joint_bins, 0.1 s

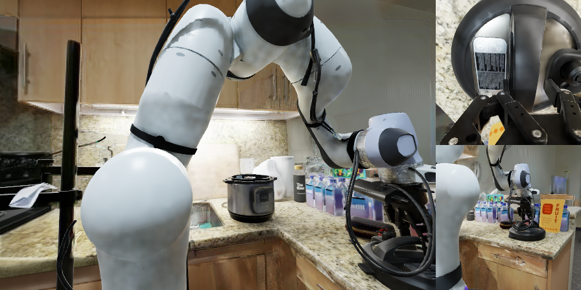R joints -18 22 -1 -114 -5 144 32, 611 -220 81, 12 -13 -99, 71 70 -1, 56. Camera -77 -273 334, 61 79 3, 79 -61 -2

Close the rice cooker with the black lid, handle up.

128 128 128 128 128 128 127 167
